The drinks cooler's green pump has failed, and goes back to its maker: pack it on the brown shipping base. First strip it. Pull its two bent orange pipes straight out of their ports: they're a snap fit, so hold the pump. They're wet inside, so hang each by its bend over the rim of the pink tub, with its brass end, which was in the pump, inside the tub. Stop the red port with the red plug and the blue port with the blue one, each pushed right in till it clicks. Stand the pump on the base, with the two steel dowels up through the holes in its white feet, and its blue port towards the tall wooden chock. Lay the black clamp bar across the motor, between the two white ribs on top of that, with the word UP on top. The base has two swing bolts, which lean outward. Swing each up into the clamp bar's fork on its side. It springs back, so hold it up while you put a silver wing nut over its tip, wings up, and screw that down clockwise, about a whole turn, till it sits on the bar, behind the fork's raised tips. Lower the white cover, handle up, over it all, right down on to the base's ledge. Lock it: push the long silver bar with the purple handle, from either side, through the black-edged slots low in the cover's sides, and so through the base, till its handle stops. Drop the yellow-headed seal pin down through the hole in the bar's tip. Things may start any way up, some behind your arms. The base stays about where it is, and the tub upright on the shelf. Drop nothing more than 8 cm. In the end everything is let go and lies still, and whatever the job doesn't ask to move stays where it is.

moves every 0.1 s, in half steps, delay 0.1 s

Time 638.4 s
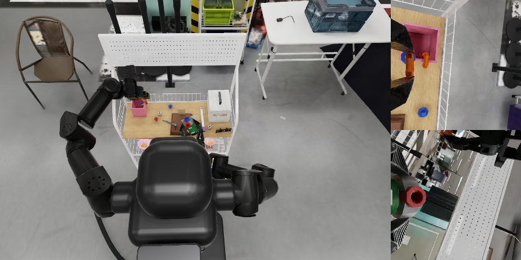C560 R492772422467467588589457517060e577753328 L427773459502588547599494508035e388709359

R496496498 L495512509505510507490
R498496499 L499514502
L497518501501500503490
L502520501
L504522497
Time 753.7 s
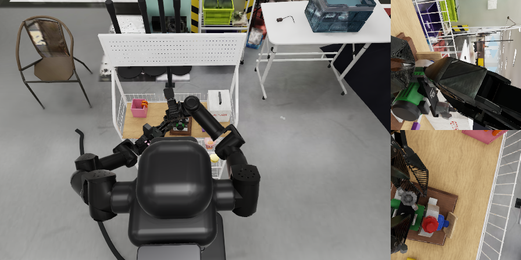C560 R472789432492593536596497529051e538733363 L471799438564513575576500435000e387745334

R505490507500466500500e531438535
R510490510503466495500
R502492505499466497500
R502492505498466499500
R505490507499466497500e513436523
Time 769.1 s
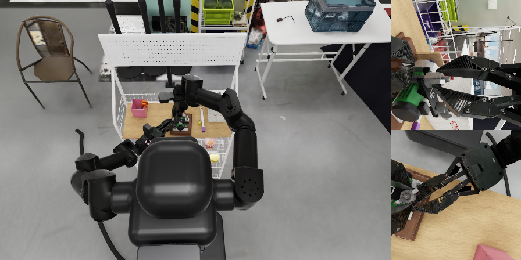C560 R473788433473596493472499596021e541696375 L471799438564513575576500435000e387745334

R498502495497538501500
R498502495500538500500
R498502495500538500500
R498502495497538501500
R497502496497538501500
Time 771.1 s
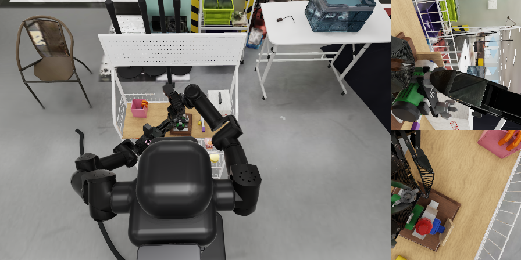C560 R473788433489596525591500542021e533723368 L471799438564513575576500435000e387745334

R498502499502538501490
R498502499502538501490
R498502499499538502504
R498502499499538502500e508514493
R498502499500538500500e524494506
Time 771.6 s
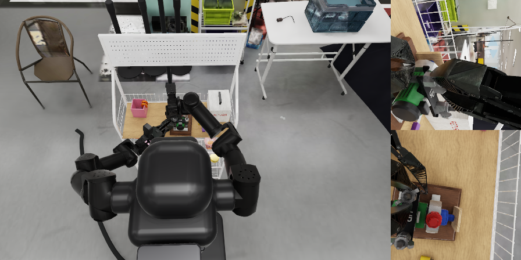C560 R473788433498596527600500507021e534730365 L471799438564513575576500435000e387745334

R500502500501536498490
R500502500503536499490
R500502500503536499504
R500502500501534498500
R502502501501534498500
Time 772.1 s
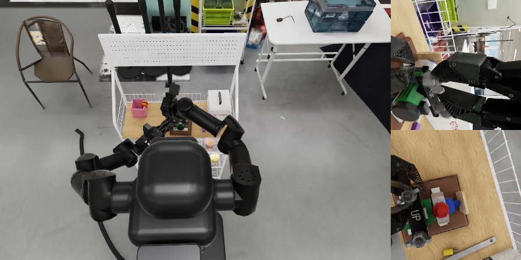C560 R473788432507596526596501471021e538726367 L471799438564513575576500435000e387745334

R502502501501536498490
R502502501501532498504e486468513 L496500500
R502502501502526496500 L488500500
R503502499502524496490 L484500500
R503502499500514500490 L486500501
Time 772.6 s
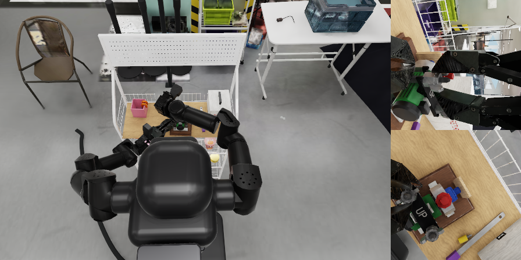C560 R473788432515596523583501445021e535720370 L470799438565513575576501435000e387745334

R502500501500504500504 L493500501
hold
hold
hold
hold
hold
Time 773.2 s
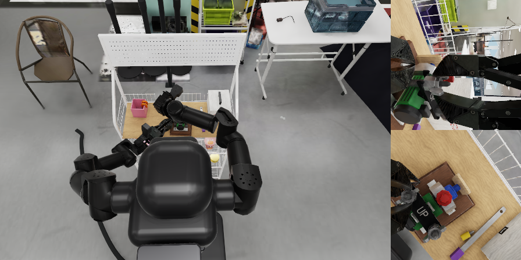C560 R473789432516596523581501441021e534719370 L469799438565513575576501435000e386745333

hold
hold
R502502501500500500522 L474500488
R502502501500500500522 L450498479
R498500499500498500517 L437496473495502504500
R493500496500498500507e500472509 L444490465493506505500
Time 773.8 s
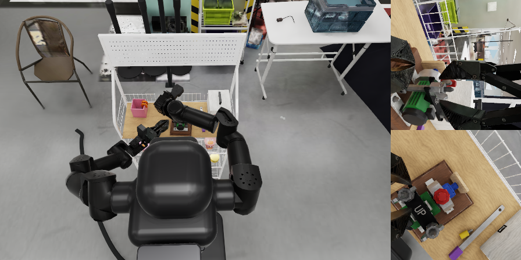C560 R474789433516596522581500441038e534718370 L462799436565514575576500435000e381742331

R493500496e500466512 L458488473495506504500
R497470496 L463488468493510508500
R492450486502496501500 L456486460490512510500
R486444483501494503500 L447482464492510511500
R508470477504486500500e543466510 L456482460492514511500
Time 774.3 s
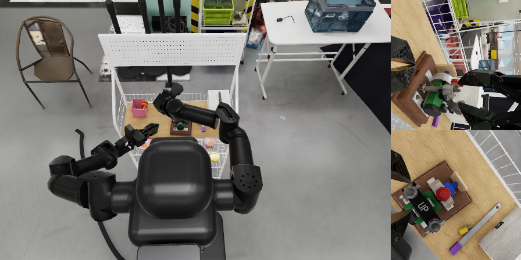C560 R474783431517596523581500441042e537712372 L449796426569524569571501429000e368731324

R535494474510478499500e571472507 L452484458490514510500
R545508468509476496500 L450482461490512510500
R542510466508476498500 L451484460490512510500
R539514467507476499500 L450482459492512511500
R543516467507476499500e566472493 L450486461492512511500
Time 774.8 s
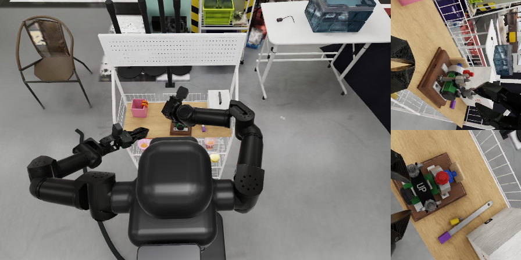C560 R484782426514594532589502455042e553707373 L435792415573537557561500421000e359718317

R547520469508474498500e565466490 L475492479494506506500
R557522474512472495500 L495496497
R539522478506478497500
R537528482505478498500
R542530493510472499500
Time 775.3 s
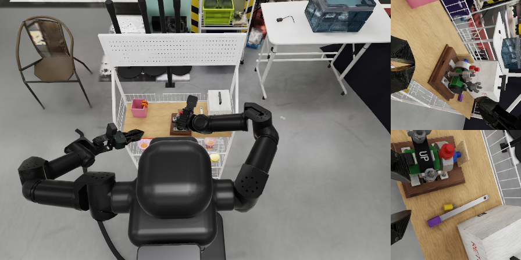C560 R497787421509590543596503474042e570703369 L431791411574542553558500419000e356713314

R542532489505480496500e541488484
R532534495505480498500e531492485
R533534507508476498500
R544540503505480496500
R519522499503490499500
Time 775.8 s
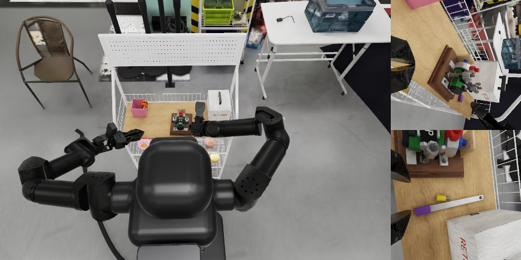C560 R508795423502586551600502493042e580702364 L431791411574542553558500419000e356713314

R516518500503492499500
R511520501503488499500
R517524498501490498500
R512518500502490501500
R508516498500492500500
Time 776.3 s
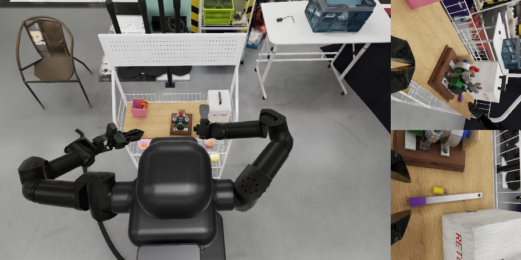C560 R513799425499584554600501501042e584702362 L431791411574542553558500419000e356713314

R508514498500494500500
R504512497500494500500
R506514497500494500500
R504512497502492501500
R503510495
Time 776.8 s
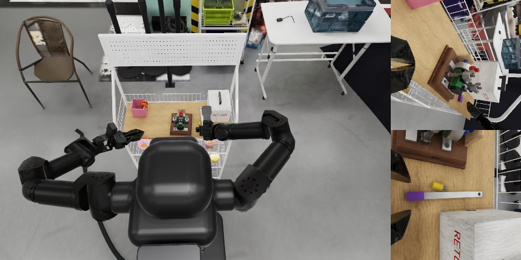C560 R516802426496583556600500506042e586702360 L431791411574542553558500419000e356713314

R498508492
R493506492
R493504492
R494502494
R495502497
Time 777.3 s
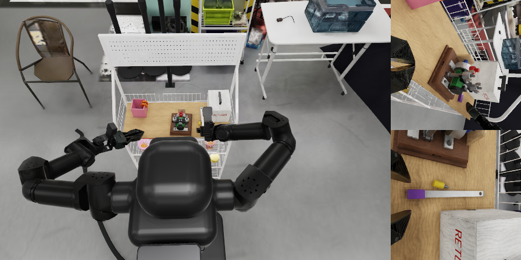C560 R517803425495583556600500508042e586703360 L431791411574542553558500419000e356713314

R495502497
R497502496
R497500496
R497500496
R496500498
hold
hold
R496500498
R496500498
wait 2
R495514509498500499494
R495526518496500498494
R498526520496502498495
R501520519
R500516513
R501514510
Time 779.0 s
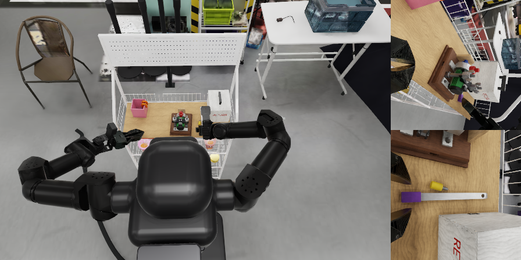C560 R515808429496584554600500507036e582705363 L431791411574542553558500419000e356713314

R500514509
R500514509
R501514507
R502514508
R503510504
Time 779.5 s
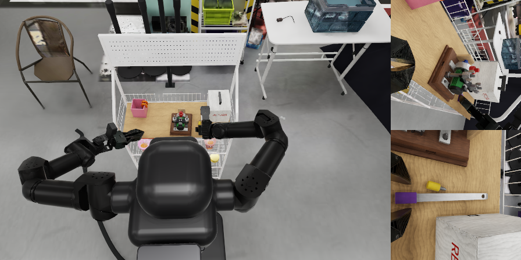C560 R515811431496584554600500507036e580706363 L431791411574542553558500419000e356713314

R504504502
R503502499
hold
hold
R503502499500500500464
R503502499500500500464
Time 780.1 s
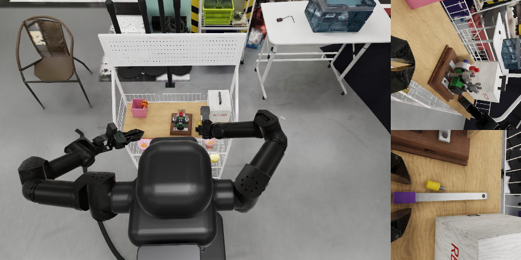C560 R515812431496584554600500507031e579707364 L431791411574542553558500419000e356713314

R502500501500500500474
R502500501500500500484
R502500501500500500484
R502500501501500498484
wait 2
R500480500
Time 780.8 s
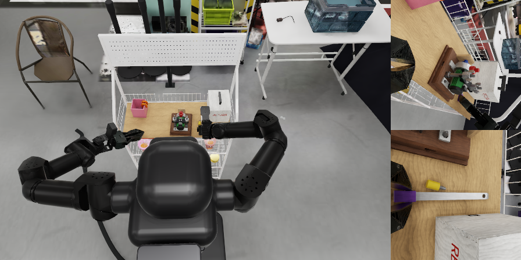C560 R515812431496584554600499507017e579706364 L431791411574542553558500419000e356713314

R500460500
R498436504
R497424505
R497450505
R497480505
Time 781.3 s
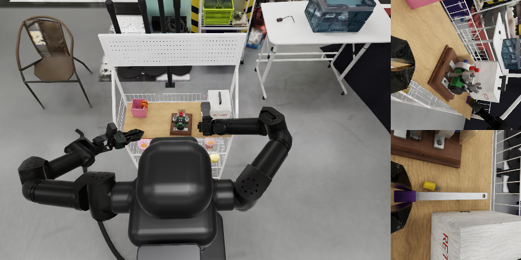C560 R516801431497584554600499507017e582701363 L431791411574542553558500419000e356713314

hold
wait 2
R485452499500498500490
R471408495500496500490
R443388503503492504490
R432398499503492504490
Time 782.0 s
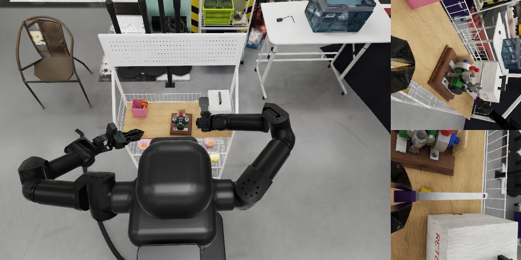C560 R512789430496585553600499509017e583696363 L431791411574542553558500419000e356713314

R424432497504492502490e473492517
R423462499502492501490e463510521
R426484494500494500490
R453488499
R451496498501496503490
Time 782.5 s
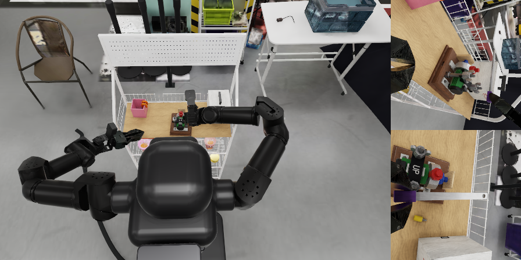C560 R494776429492584554599499515017e575693367 L431791411574542553558500419000e356713314

R439500499
R424500497500494500490
R450500500
R453500499e466518511
R439500499499498502490e455524512
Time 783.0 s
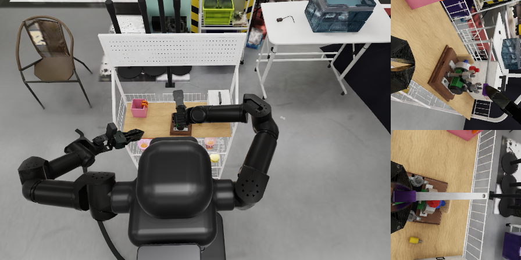C560 R481776428491584554598499518017e564694372 L431791411574542553558500419000e356713314

R421500494501494503490
R452500501
R453510499500496500490
R442518502500496500490
R428524495499494502490
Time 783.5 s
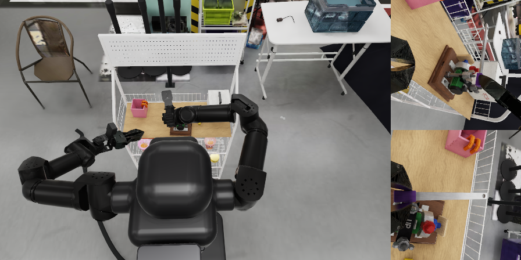C560 R466777428488583554598500522017e554698374 L431791411574542553558500419000e356713314

R460518499e468530501
R474534502500498500490e477540496
R468554501499498502490
R462564495500496500490
R478570499500496500490
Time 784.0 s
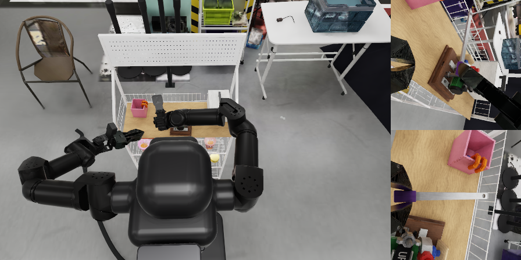C560 R454785428486583553597500526017e543705374 L431791411574542553558500419000e356713314

R488574500
R496572503e485556485
R496544500e492546486
R497536496497500501490
R495534502
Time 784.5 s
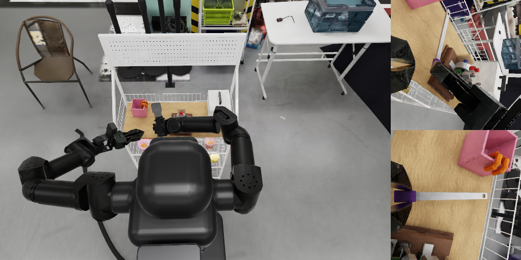C560 R451800428485583553596500527017e538715372 L431791411574542553558500419000e356713314

R496538498
R498532499
R498522499e497526489
R498518499e500526491
R499518497
